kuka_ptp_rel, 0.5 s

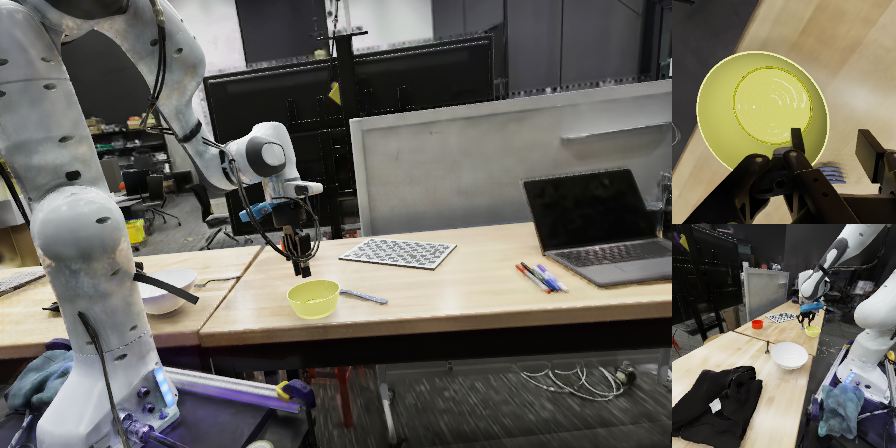R joints -35 -5 15 -152 -15 142 35, 366 -169 70, -14 -15 -98, 66 72 -20, 45. Camera -394 -567 395, 90 35 -25, 33 -93 -12

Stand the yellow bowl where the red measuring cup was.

PTP_REL {A1 -0.05, A2 0.28, A3 -0.06, A4 0.11, A5 -0.07, A6 0.17, A7 -0.01}
GRIP(44.8)
